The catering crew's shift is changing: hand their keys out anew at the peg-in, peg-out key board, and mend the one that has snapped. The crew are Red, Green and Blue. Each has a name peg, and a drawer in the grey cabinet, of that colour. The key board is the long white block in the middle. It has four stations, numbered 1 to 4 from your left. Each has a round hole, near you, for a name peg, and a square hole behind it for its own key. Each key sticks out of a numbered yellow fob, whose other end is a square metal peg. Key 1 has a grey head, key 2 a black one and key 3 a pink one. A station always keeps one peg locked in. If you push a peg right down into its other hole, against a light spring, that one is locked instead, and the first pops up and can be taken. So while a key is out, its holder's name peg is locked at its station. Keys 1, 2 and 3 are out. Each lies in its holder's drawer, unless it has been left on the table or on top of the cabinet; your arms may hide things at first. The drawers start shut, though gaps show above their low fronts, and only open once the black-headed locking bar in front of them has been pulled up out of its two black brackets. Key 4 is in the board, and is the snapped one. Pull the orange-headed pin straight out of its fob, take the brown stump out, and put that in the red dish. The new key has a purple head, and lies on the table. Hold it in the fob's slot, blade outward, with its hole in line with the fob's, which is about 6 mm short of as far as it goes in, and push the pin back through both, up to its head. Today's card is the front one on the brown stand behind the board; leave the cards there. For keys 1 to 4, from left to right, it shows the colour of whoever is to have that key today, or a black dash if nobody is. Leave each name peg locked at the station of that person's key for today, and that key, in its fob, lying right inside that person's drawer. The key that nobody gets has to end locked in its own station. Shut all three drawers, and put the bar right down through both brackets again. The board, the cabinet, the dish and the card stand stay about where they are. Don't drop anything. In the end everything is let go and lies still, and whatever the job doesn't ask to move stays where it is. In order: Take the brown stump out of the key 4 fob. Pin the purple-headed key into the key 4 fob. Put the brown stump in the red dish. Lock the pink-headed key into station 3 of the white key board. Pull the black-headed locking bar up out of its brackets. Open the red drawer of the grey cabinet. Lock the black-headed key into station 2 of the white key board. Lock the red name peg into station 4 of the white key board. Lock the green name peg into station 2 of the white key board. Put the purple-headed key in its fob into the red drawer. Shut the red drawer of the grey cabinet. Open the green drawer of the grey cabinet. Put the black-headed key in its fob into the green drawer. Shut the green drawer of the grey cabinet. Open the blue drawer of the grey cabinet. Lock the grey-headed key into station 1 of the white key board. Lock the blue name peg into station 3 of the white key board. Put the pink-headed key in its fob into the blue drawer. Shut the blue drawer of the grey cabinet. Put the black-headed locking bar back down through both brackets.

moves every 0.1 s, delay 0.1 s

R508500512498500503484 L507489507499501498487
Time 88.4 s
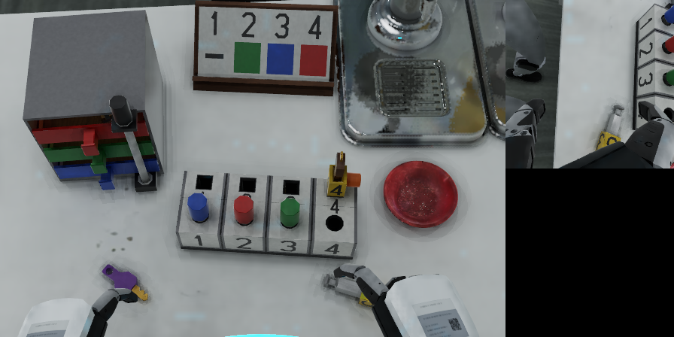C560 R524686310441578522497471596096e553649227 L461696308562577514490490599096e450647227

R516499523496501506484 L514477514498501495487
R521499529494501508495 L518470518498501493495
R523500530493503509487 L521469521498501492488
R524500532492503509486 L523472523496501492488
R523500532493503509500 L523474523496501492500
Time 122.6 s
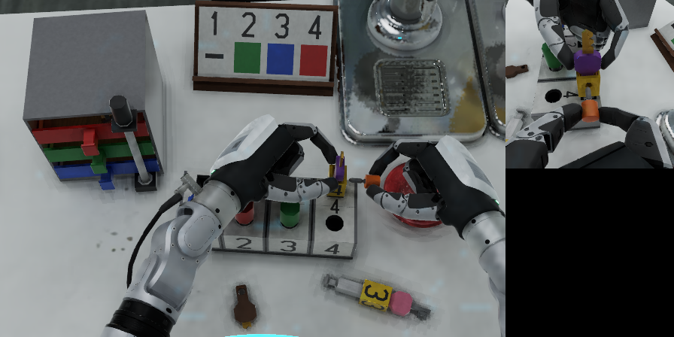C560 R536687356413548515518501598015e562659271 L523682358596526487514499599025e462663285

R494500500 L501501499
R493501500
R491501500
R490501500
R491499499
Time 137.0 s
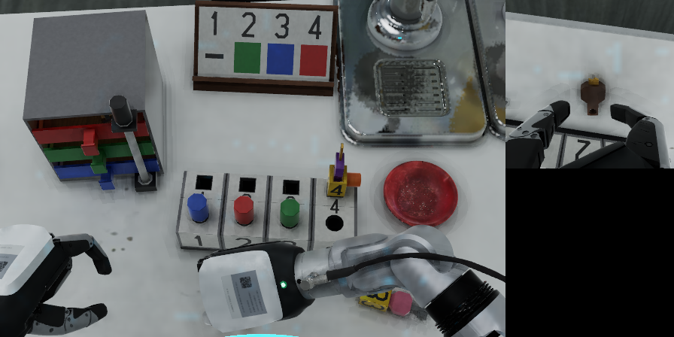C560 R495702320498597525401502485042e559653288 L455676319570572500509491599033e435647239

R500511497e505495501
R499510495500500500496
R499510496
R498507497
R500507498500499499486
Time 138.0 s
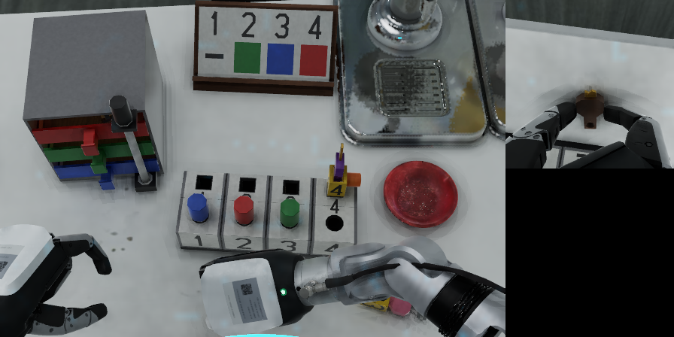C560 R495707320498597526401502486027e560651289 L455676319570572500509491599033e435647239

R499503496500499500479
R500503497
R501503497
R501503497
R501502498
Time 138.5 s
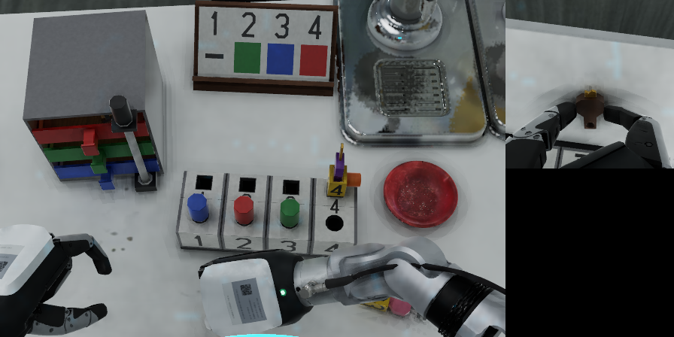C560 R495707320497596526401501485027e560651289 L455676319570572500509491599033e435647239

R501502498
R502502498
R502502498
R501502498
R501502498
R501502499
R501501499
R501502499
R502502499
R502494499
R501485499
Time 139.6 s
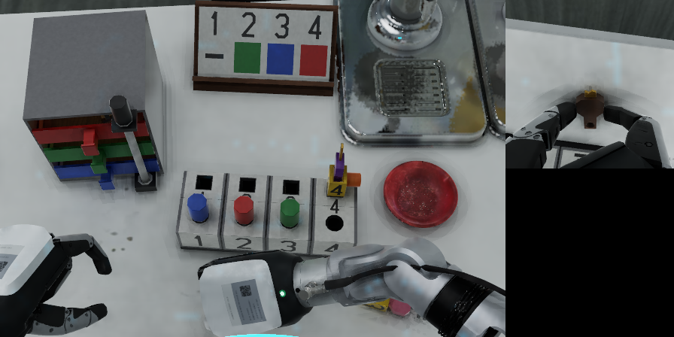C560 R495707319497596527401501485027e560651289 L455676319570572500509491599033e435647239

R500478498
R497471503
R505466510502507504490
R518467513502513504490
R521471513502514504490
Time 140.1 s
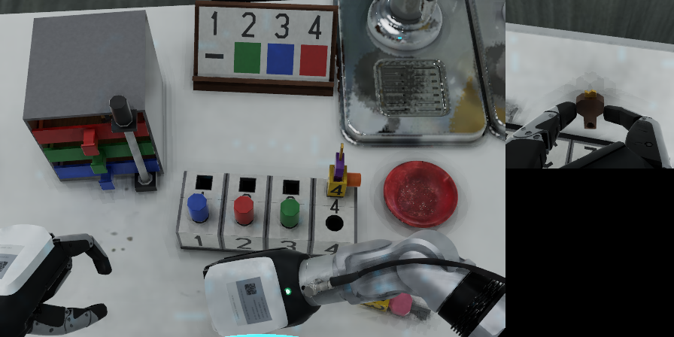C560 R500702318503597524401506489027e563649288 L455676319570572500509491599033e435647239

R520471514503514505490
R521469517504516505490
R520470517504515505490
R520470518504515505490
R523470519504516505490
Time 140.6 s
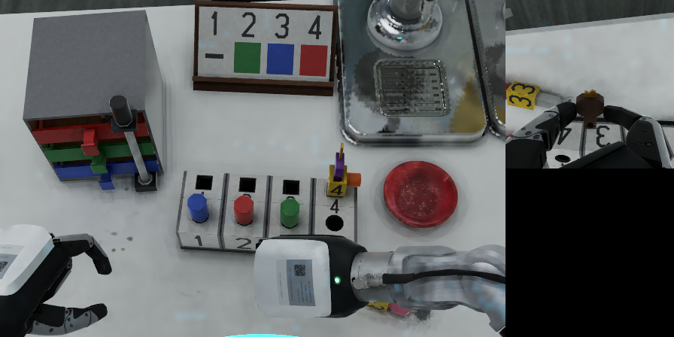C560 R513695320508597522401506511027e573644279 L455676319570572500509491599033e435647239

R522473519504515504490
R523473522505515505490
R526474524505516504490
R525476523505515503490
R524477527505515504490
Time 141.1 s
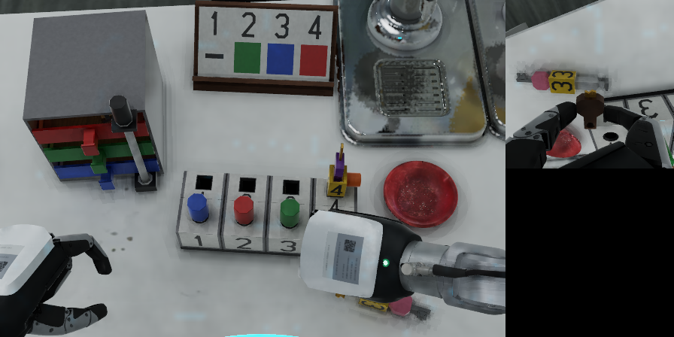C560 R525690323513597520405506531027e578638272 L455676319570572500509491599033e435647239

R528480530505517503490
R528483530505516503490
R528487534505516503490
R530490538505516502490
R531492540505517502490
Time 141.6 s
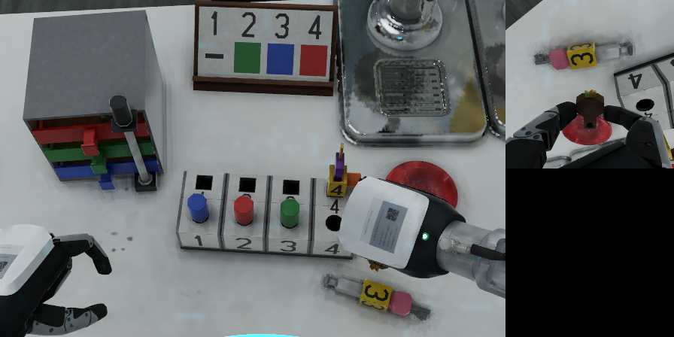C560 R536687330516597518413505549027e580634269 L455676319570572500509491599033e435647239

R528497541505515502490
R527502542505514501490
R526504541505512500490
R520500531504509500490
R516499527504507500490
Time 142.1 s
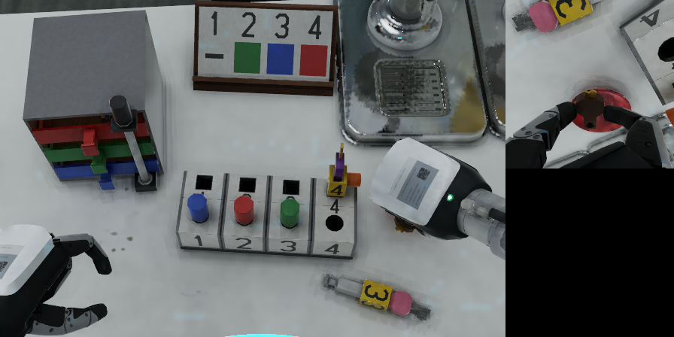C560 R546690343518597516424503565027e577638275 L455676319570572500509491599034e435647239

R512499526504505500490
R510498527505504500490
R510497524505504500490
R509495521505504501490
R508493519505504501490
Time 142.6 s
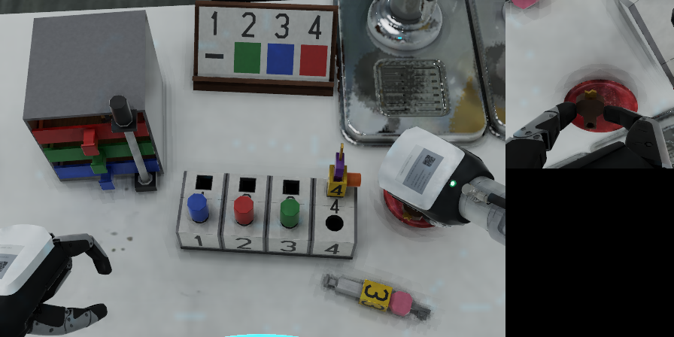C560 R551696350520597514428505570027e574640281 L455676319570572500509491599034e435647239

R507491519505503501490
R506490519505503501490
R505490520505503501490
R505491519505503501490
R505489516505502501490
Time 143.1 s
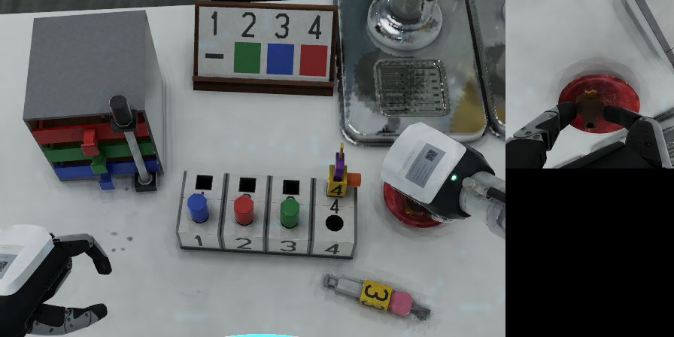C560 R552698353521597513430505571027e572641283 L455676319570572500509491599034e435647239

R504487514505502501490
R503485513506501501490
R502485513506501501490
R502485513506501501490
R503485513505502501490
